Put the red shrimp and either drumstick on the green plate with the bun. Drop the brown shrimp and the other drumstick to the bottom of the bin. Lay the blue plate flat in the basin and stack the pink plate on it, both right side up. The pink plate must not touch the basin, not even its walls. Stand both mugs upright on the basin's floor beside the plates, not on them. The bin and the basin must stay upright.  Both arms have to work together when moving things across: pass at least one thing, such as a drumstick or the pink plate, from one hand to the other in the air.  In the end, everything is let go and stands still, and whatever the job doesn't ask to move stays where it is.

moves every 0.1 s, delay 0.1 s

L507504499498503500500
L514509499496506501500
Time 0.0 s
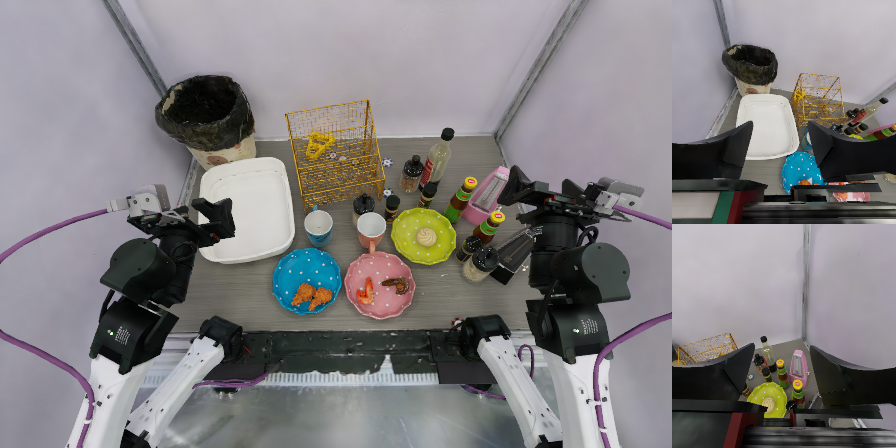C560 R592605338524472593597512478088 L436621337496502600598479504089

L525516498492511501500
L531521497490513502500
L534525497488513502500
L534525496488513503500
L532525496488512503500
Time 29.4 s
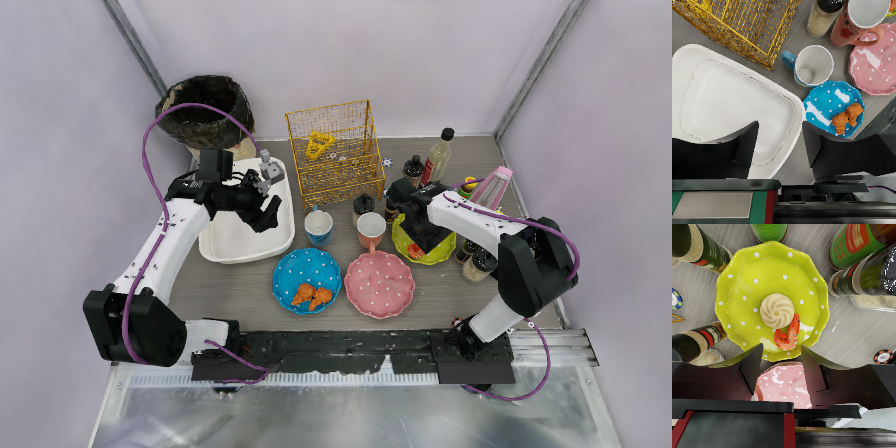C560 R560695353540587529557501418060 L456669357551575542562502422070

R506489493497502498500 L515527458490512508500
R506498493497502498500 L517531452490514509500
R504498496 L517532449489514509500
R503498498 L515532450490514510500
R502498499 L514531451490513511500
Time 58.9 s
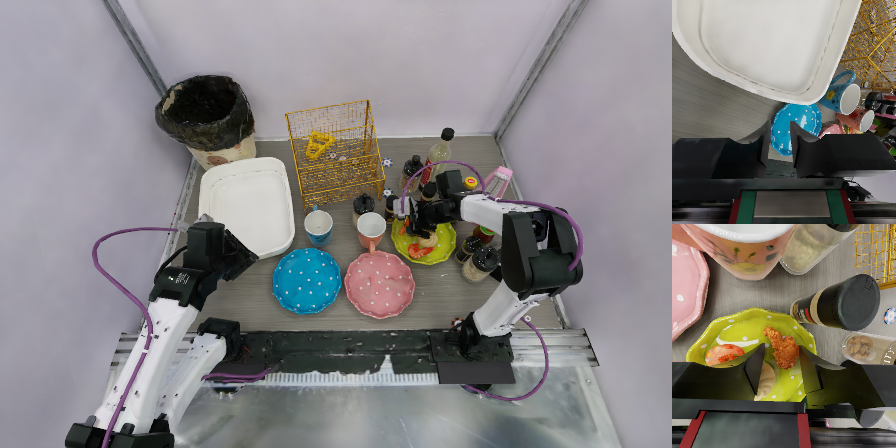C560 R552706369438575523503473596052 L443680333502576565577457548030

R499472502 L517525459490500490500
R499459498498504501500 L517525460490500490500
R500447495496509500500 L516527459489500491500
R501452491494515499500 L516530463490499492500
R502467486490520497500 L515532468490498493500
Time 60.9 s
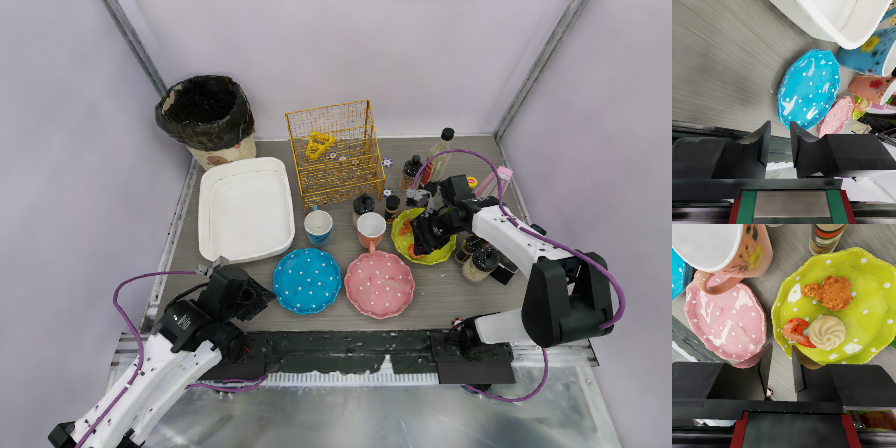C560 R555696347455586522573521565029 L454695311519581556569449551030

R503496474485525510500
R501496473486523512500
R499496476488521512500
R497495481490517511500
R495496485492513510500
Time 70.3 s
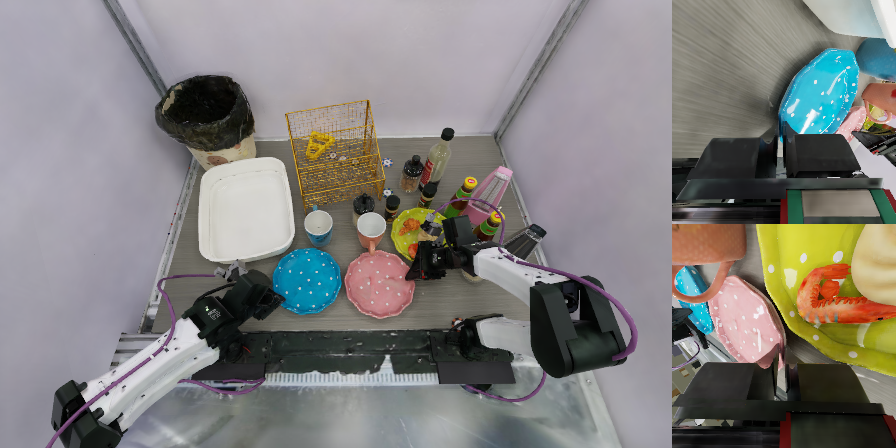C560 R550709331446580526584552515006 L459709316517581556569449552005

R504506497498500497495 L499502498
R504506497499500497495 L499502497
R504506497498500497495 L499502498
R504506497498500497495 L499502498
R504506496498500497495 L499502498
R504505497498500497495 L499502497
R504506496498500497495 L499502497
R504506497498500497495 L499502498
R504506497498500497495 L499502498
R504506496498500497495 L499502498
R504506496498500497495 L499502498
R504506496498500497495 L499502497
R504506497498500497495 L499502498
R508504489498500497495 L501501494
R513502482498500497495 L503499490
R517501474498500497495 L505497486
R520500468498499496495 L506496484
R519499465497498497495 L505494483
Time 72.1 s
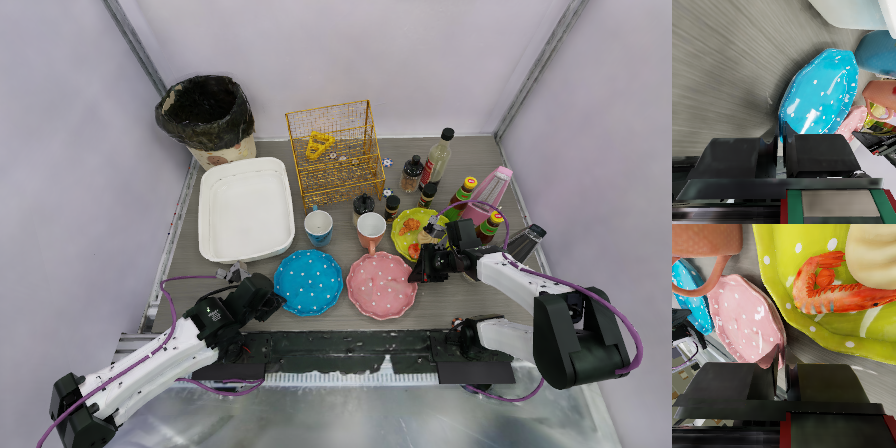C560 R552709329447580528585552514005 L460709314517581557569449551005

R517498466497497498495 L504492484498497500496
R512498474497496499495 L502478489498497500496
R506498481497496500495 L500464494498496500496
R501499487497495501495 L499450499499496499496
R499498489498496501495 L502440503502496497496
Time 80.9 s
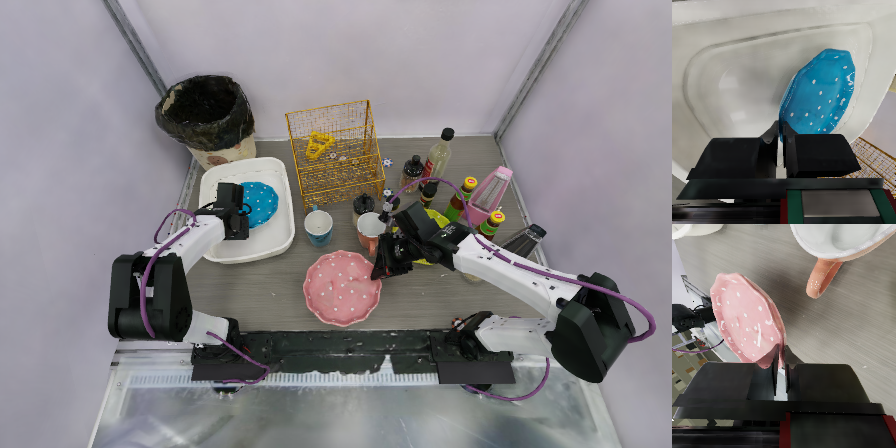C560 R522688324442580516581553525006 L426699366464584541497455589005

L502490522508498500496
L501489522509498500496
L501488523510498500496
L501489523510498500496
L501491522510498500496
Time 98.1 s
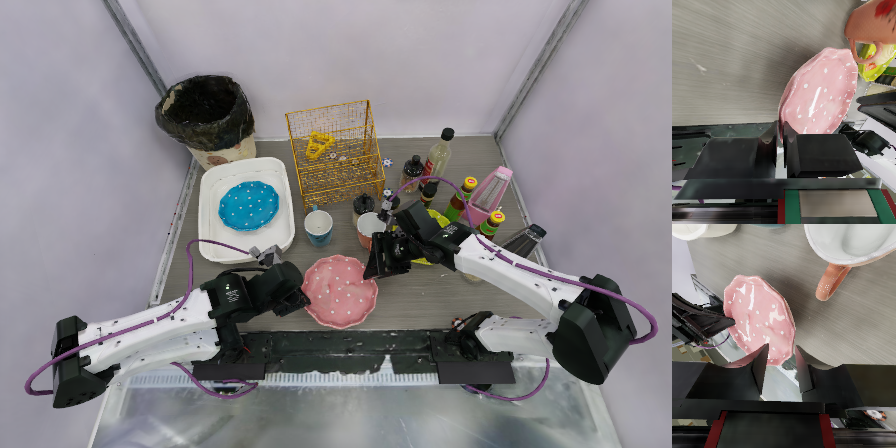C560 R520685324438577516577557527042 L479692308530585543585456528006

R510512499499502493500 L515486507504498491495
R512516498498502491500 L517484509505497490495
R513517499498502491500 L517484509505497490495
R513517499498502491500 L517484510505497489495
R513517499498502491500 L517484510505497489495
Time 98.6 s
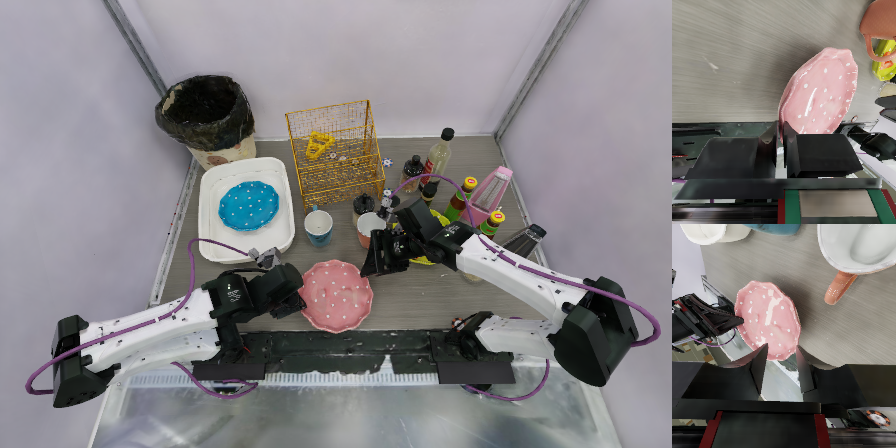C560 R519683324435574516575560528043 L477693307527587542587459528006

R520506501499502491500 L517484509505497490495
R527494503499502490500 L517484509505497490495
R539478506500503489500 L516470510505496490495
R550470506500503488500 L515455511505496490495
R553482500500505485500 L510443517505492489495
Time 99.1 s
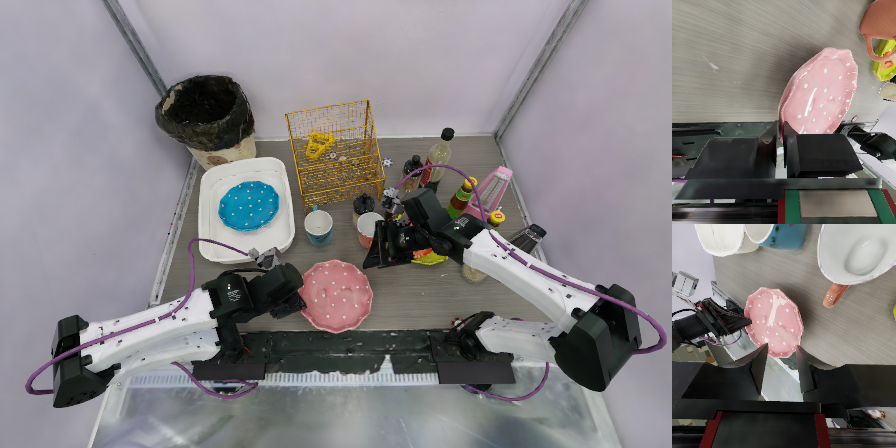C560 R520676327433572518574561528043 L477693307527587542587459528006

R551499493500506482500 L507434523506489489495
R547513488499506480500 L501436527505486489495
R540522489497505481500 L499453521504489492495
R544520497501510479500 L494459522504488493495
R549517501505513478500 L491461523503487494495
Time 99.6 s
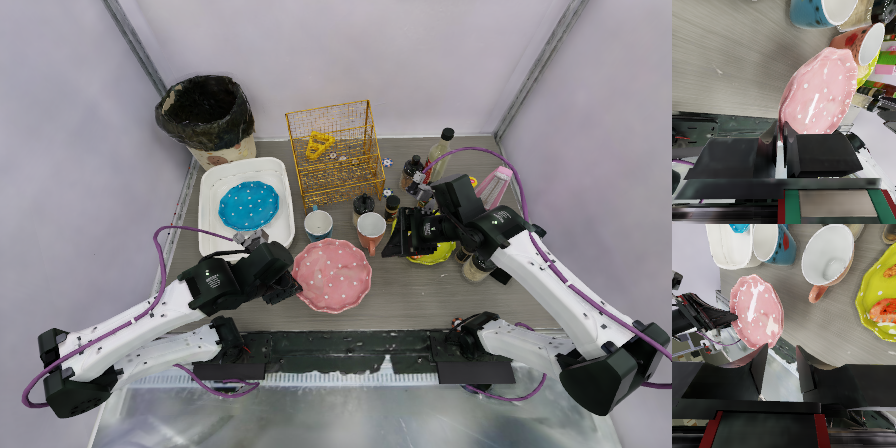C560 R531663329436571529577558528043 L475676313526584547582455536006

R547517501506513479500 L493463522504487494495
R553514503508515477500 L491460529506484493495
R557515504509517475500 L490463532507484492495
R563517505510519473500 L484467537506480493495
R567515506511520472500 L480469542507478493495
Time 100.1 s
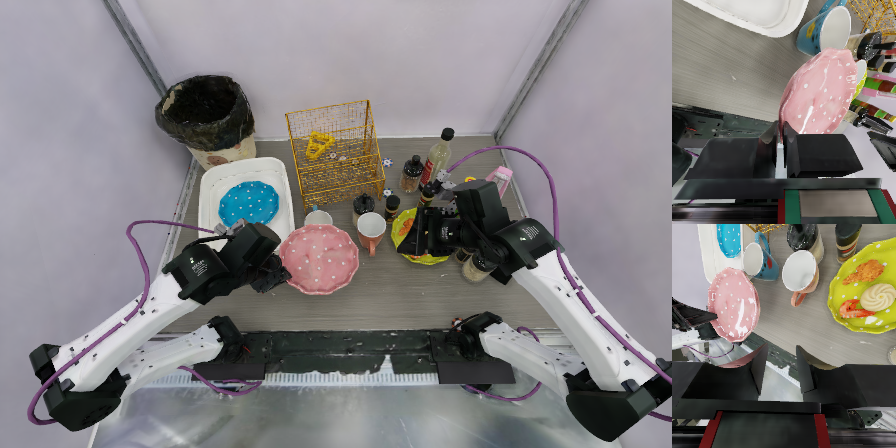C560 R541658330447570548584548525043 L468669319517586549575457550006

R569515506511520471500 L481469542508479493495
R569517506510520470500 L482470541509480493495
R569519506509520469500 L482469542509480494495
R570520506508520468500 L482468543510480494495
R571521506507520468500 L481468545511479494495
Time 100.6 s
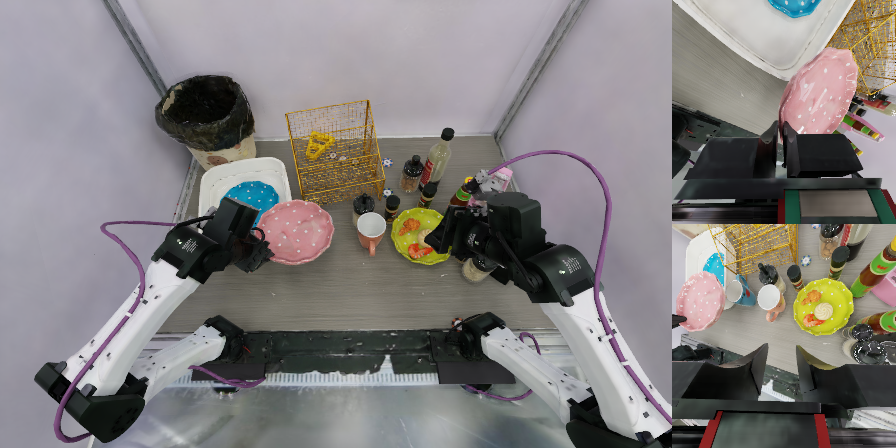C560 R555651332464561571593532519043 L458666330503586551560457568006

R570521507507519467500 L479468546511478494495
R556523506502515472500 L477468548512477495495
R541525505498511477500 L476468550513476495495
R529526504494509482500 L475473551514475496495
R524527503492508485500 L473478551515474497495
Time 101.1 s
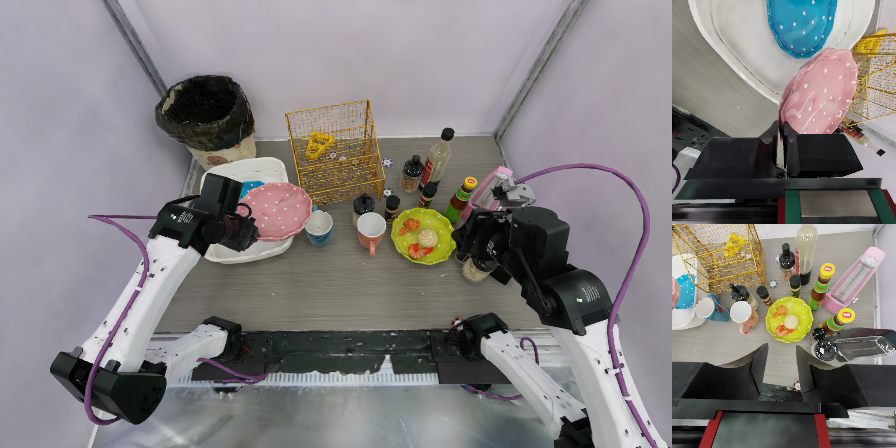C560 R570648334486551585599513509043 L447663342489587548541459582006

R523528502492508486500 L473485552516474497495
R522528501492508486500 L473489553517475498495
R521528501492508487500 L474494553518476498495
R521528501491508487500 L475500551517477499495
R521527501491507487500 L476508548516477499495
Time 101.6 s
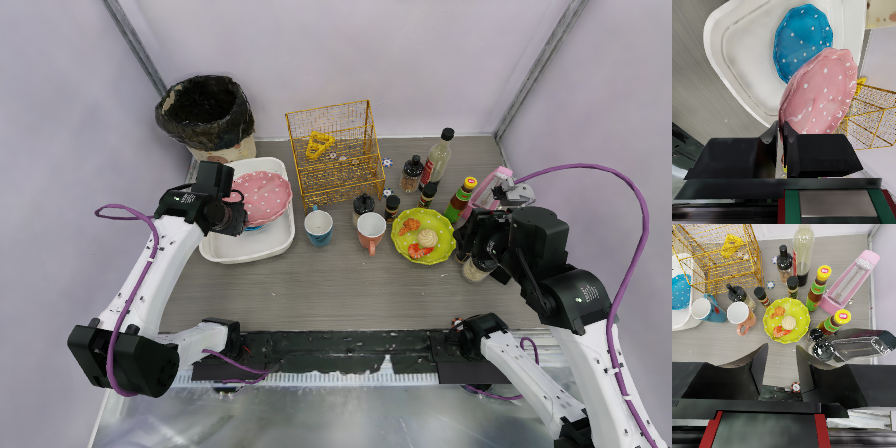C560 R571648334488550586599511508043 L437667353477586545520459589006

R521527501491507487500 L476514545515478500495
R520527501491507487500 L477517542515479500495
R520527501491507487500 L478517541516480501495
R520527501491507488500 L482515537517484501495
R520527501491507488500 L486512533517487501495
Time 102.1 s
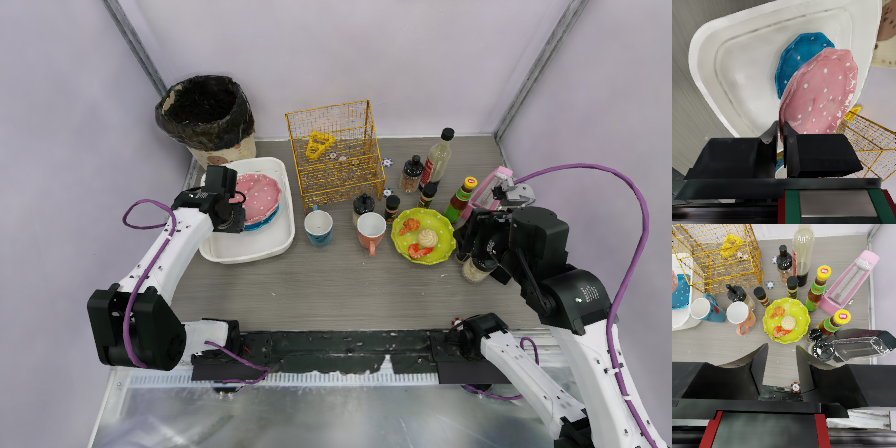C560 R571648334488550586599511508043 L431681360469586540505459591006

R520527501491507488500 L489507530517490501495
R519527501491507488500 L491496528516491501495
R519527501491507488500 L491493527516492502495
R518525500492507488500 L492492526516492502495
R517522500493506489500 L492494524515492502495
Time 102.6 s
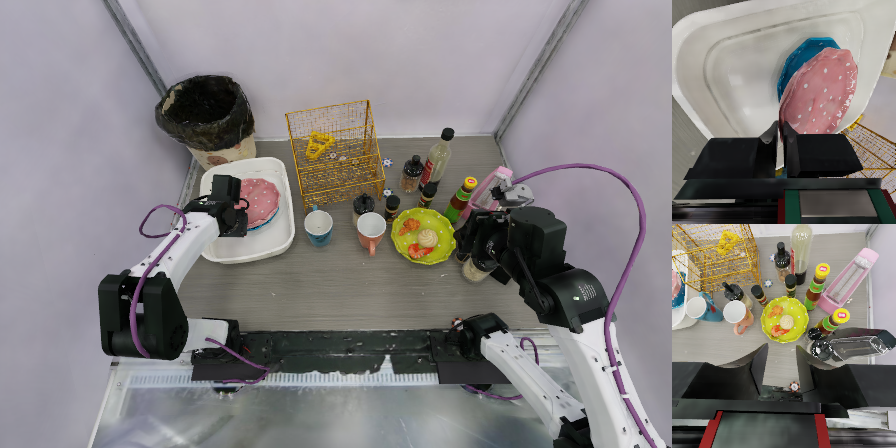C560 R572649334489551585599509507043 L429689363468585541501457590006

R517522500493506490500 L492495521513492502495
R516521500493506490500 L492494521513493502495
R515521499493506490500 L492493522513493502495
R515520499493506491500 L492493521513493502495
R516520500493506491500 L492492522513493502495
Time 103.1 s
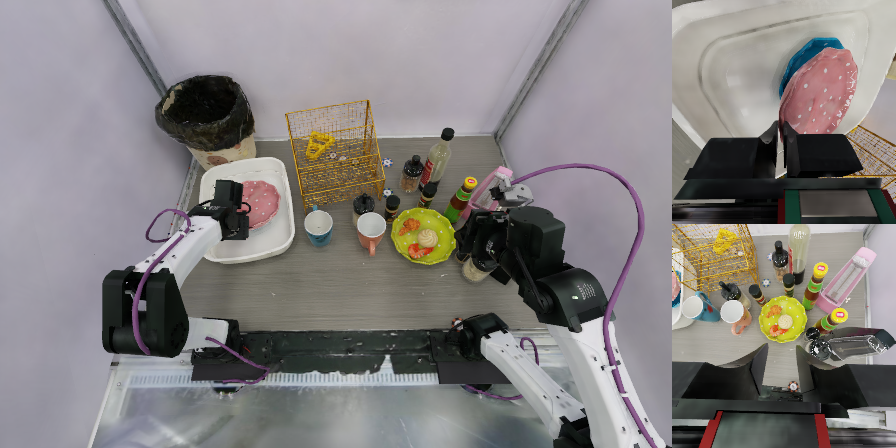C560 R573649334490552585599508506043 L429693363468585541501457590006

R515520499493506491500 L492490521513493502495
R514520499493505491500 L492487521513493502495
R514520499493505491500 L492485521513493502495
R515520499493505491500 L492484521513493502495
R514520499493505491500 L492484520512493502495
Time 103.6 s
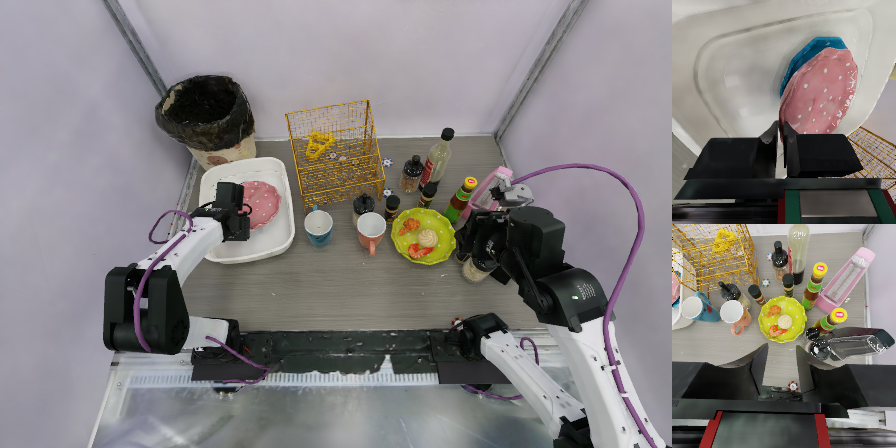C560 R573649334491552585599508506043 L429695363467585542500456590006

R514520499493505491500 L493485518511493501495
R514520499493505491500 L495487515510495501495
R514520499493505491500 L497489513508497500495
R514520499493505491500 L497489512507497500495
R514520499493505491500 L497490511507498500495
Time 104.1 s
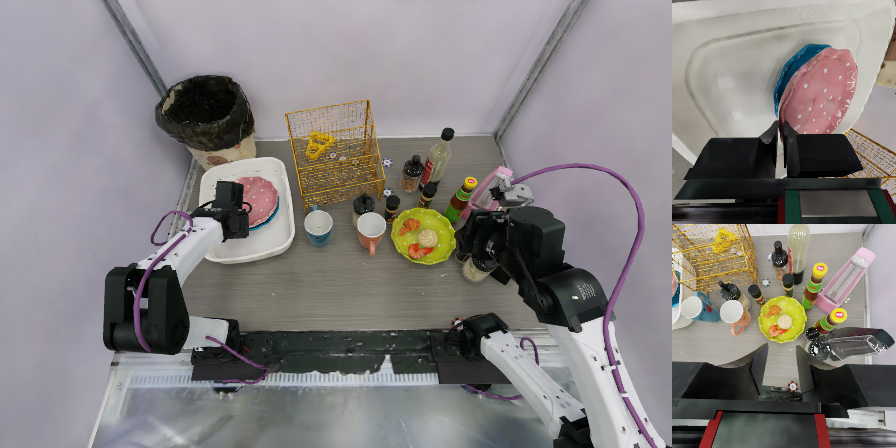C560 R573649334491552585600508506043 L428694365465583544498452588006

R514520499493505491500 L497490511507498500495
R513519499493505492500 L498490511507498500495
R511514499495505493500 L498490510507498500495
R509508498497504495500 L499491510506498500495
R507504498498503497500 L499491510506498500495
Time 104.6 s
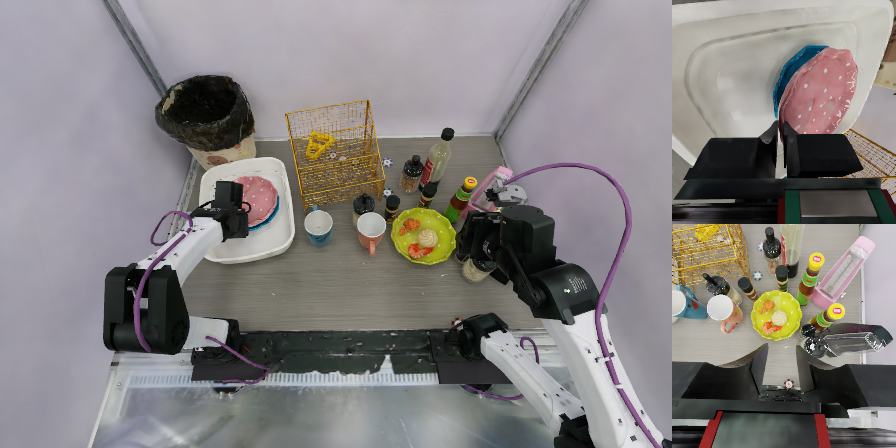C560 R574653335495556583600503504043 L428693366465582545497452587006

R506503497498502498500 L499491510506498500495
R505503497498502498500 L498490510506498500495
R504503497 L498490510506498501495
R504503497 L499491510506498501495
R504503498 L499491509506498501495
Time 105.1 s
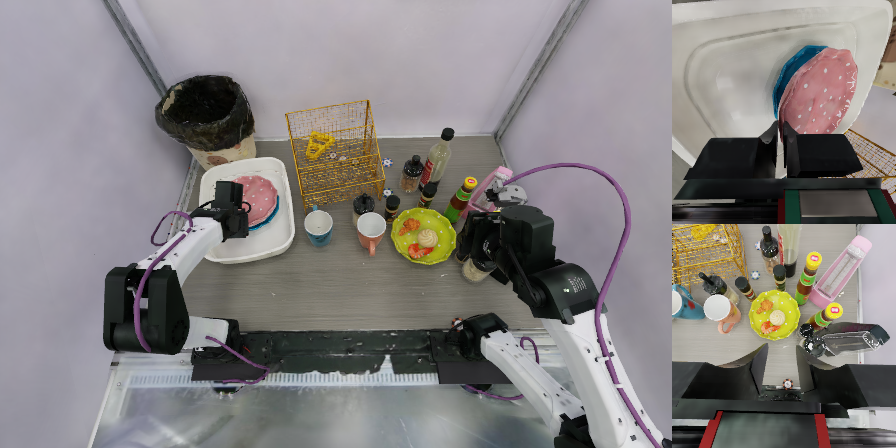C560 R575654335497556583600502503043 L428693366465582545497451587006

R504503498 L499491509506499500495
R504503498 L499492509505499500495
R503503498 L499492508505499500495
R504503498 L500492508505499500495
R504502498 L500492508505499500495
R504503498 L500495509502499500495
R503502498 L501498510499499500495
R504502498 L501499511497499500495
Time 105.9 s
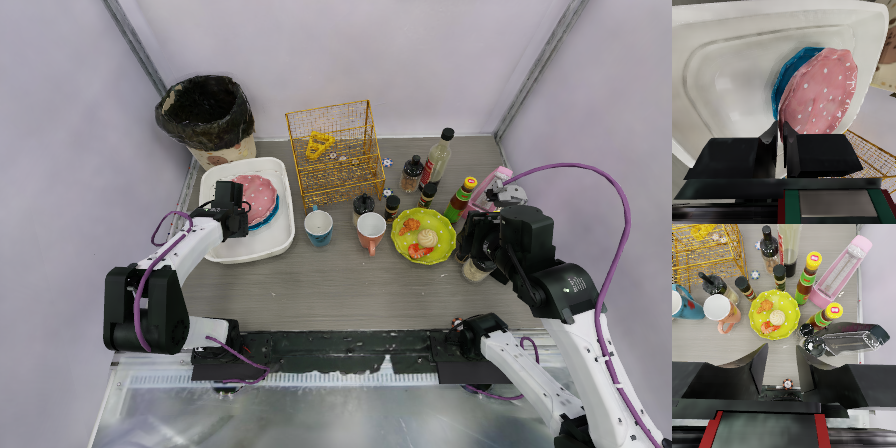C560 R575654335497556583600502503043 L427693366464582545496450587006

R505502498 L501498512496499500495
R504502497 L502495513496500499495
R503502497 L502493512497500499495
R504502497 L502496510
R504502498 L502499507
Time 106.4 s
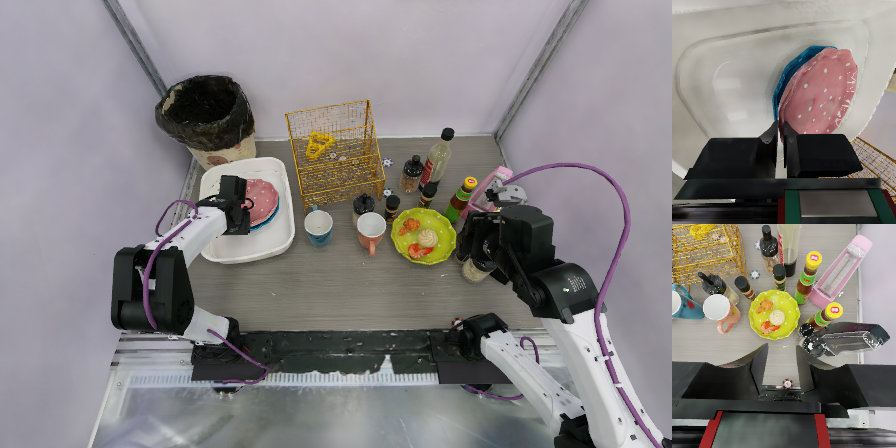C560 R575654335497557582600501502043 L427697368463585538496458591006

R504502498 L502499505
R504502498 L502500505
R504502498 L502502505
R504502498 L502503505
R504502498 L502505504
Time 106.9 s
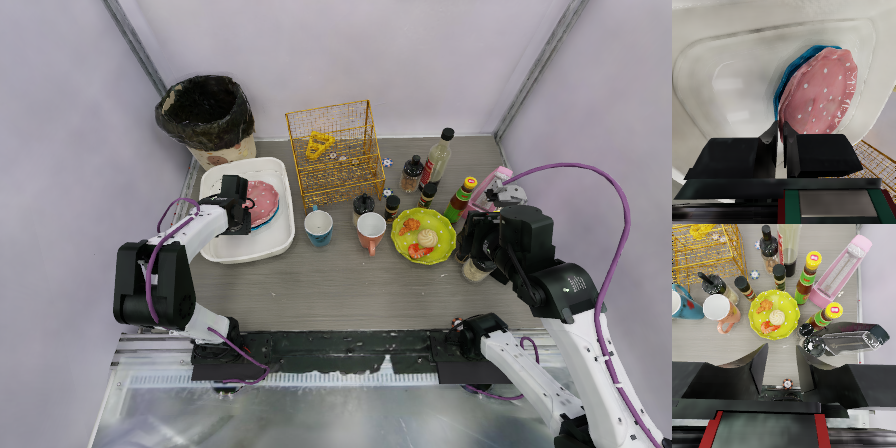C560 R575654335497557582600501502043 L427698368463586536496460591006

R504502498 L502507502
R503502497 L502507501
R503502498 L502508501
R504502498 L502507501
R504502498 L502508499
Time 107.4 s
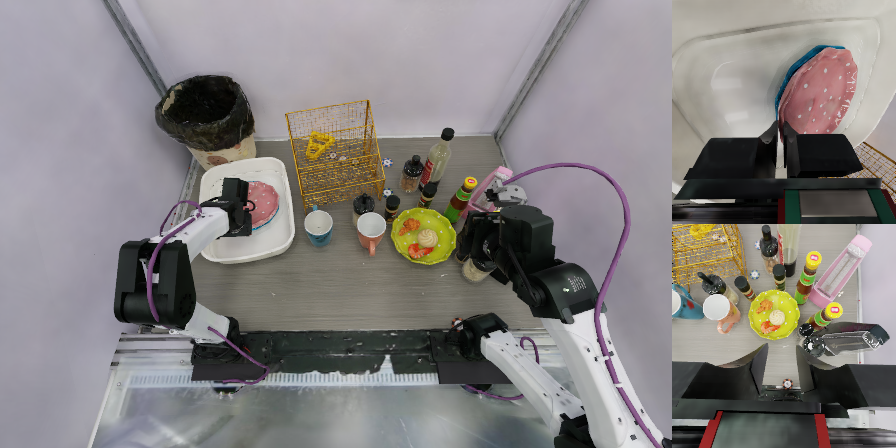C560 R575654335497557582600501502043 L427700368463585537496459591006

R504502498 L502509498
R503502497 L503510496
R504502498 L502511494
R503502498 L503512492
R504502498 L503513492
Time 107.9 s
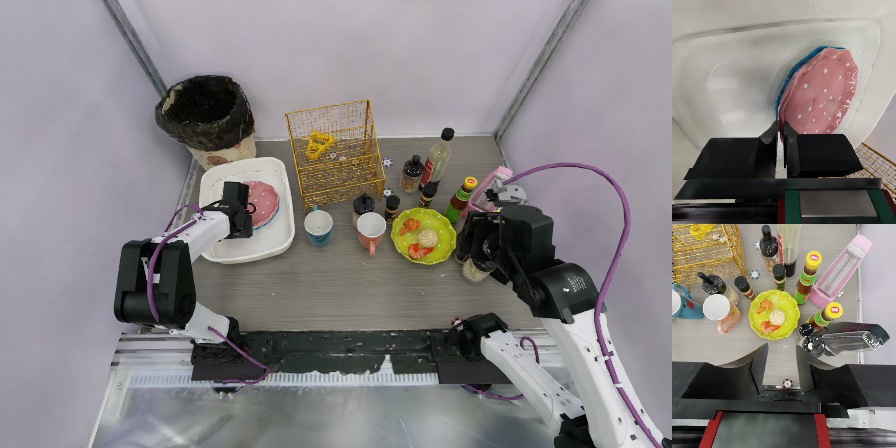C560 R575654335497557582600501502043 L427702369463584539494456589006

R503502497 L503513491497502500495
R504502498 L502515490496502500495
R504502498 L502517489496502500495
R504502498 L502517489495502500495
R503502498 L500500500500500500495
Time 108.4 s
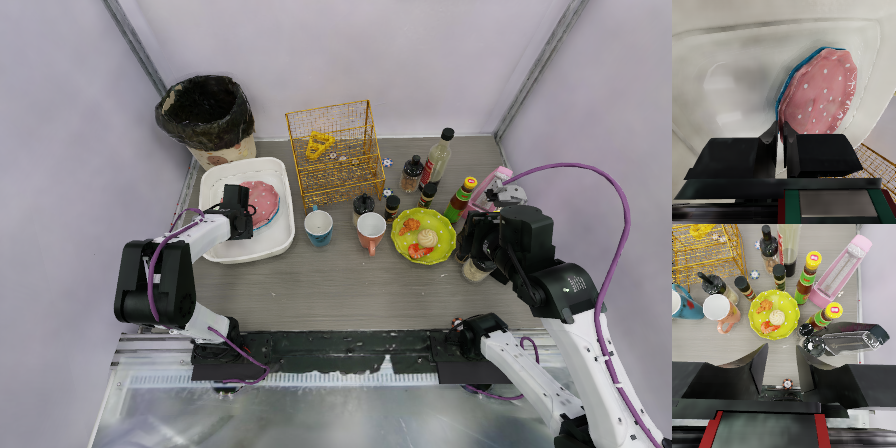C560 R575654335497557582600501502043 L427703369463583541494453588006

R503502498
R504502498
R504502498
R504502498 L501501499500500500517
R503502498 L501501499500500500517
R503502498 L501501499499500500515
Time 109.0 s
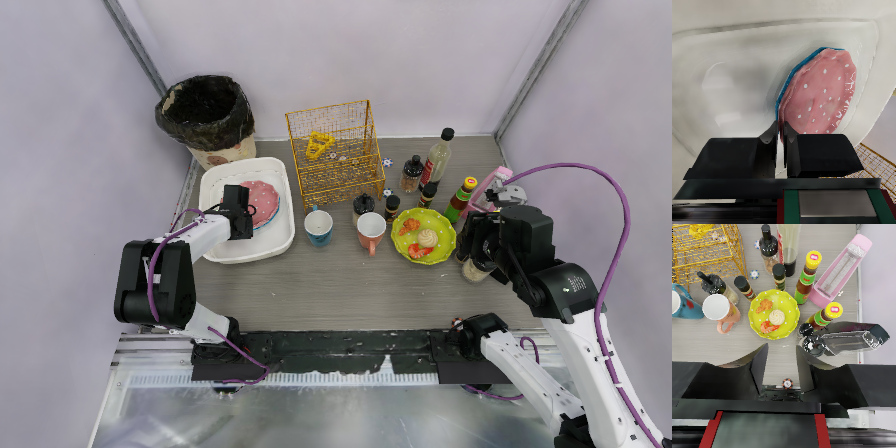C560 R575654335497557582600501502043 L427703369463583542494453588007

R503501498 L501504494496501500500
R503502498 L501505493496501500500
R503502498 L501505493496501500500
R503501498 L501505493496501500500
R503501498 L501493486496501500500
R503501498 L502481478496501500500
R503501498 L507464469495504500514
R503501498 L511451461493506500514
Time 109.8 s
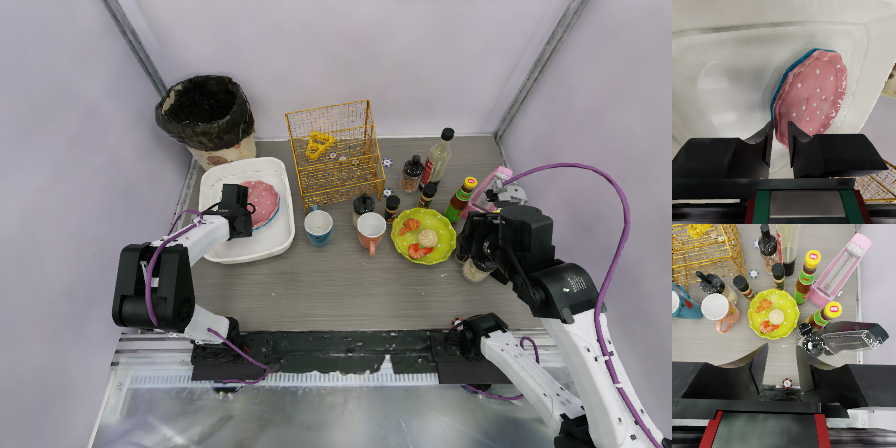C560 R576654335498557582600501502043 L427699370463581545492449586024

R503501499 L524460467489513501511
R502501499 L534478471484519502500
R502500499 L541501475478524503500
R502500499 L543511477475527504500
R502500499 L544512480476529504500
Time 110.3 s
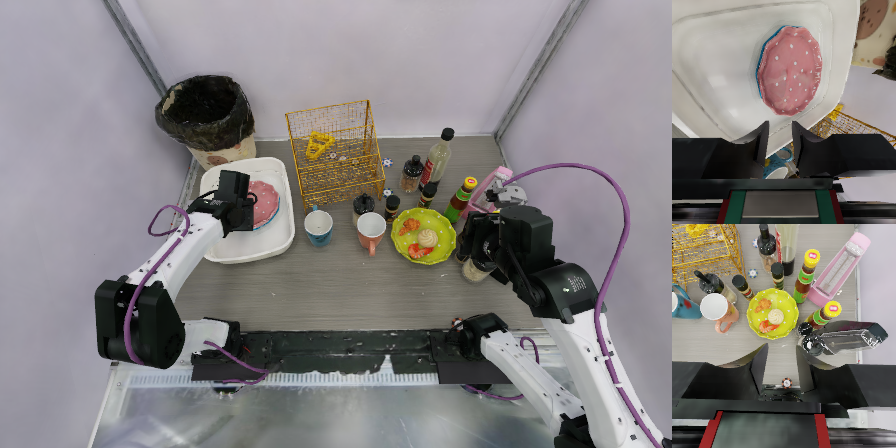C560 R576654335498557582600501502043 L437681367469580551504448585036

R502500499 L545509482477530505500
L545507482478530505500
L544506482479530506500
L543506482479530507500
L541506480479531508500
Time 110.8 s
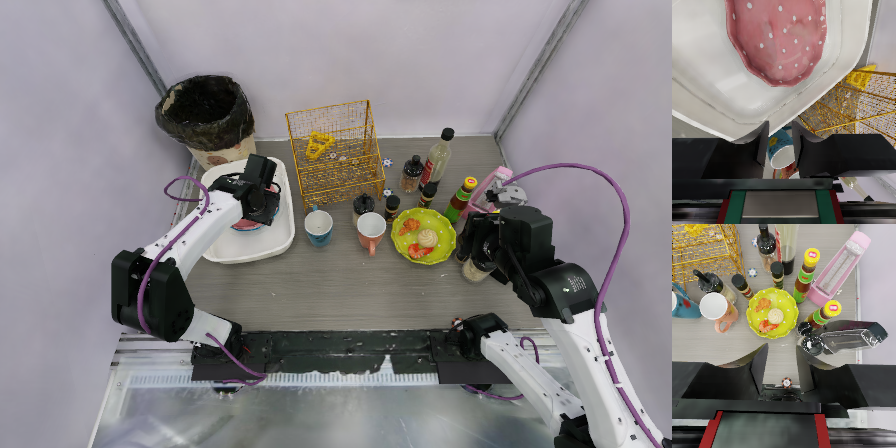C560 R576655334499558582600500501043 L454680369480586547532460586036

L541505481479531509500
L540505480480531510500
L539505480480530511500
L538505479480531512500
L536504479481530512500
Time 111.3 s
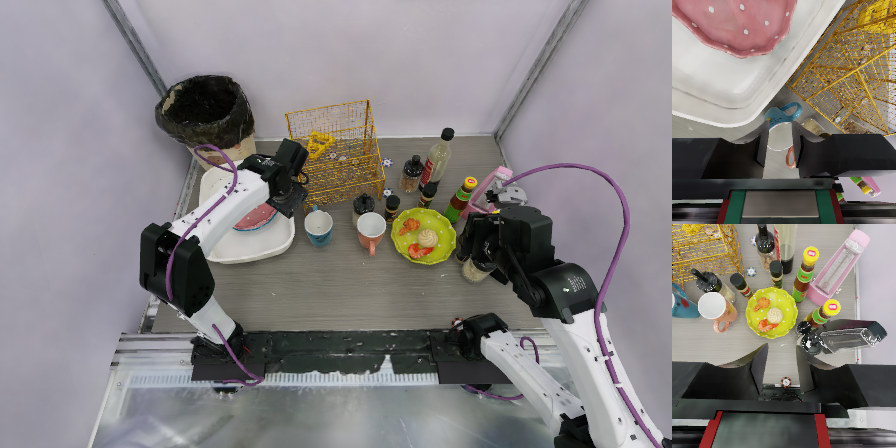C560 R576655334499558582600500501043 L472677371487589544560472575036

L534504479481530513500
L520507477483523511500
L517507477484522511500
L513508476484520511500
L516506479485520511500
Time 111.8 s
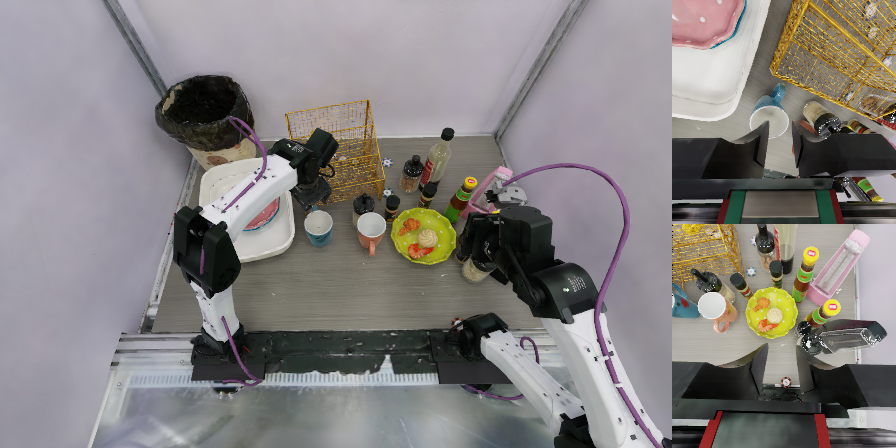C560 R576655334499558582600500501043 L485675372490591540579483559036

L513508479487517509500
L508512477487516510500
L503514477487514509500
L503513481488513509500
L504514482489512508500
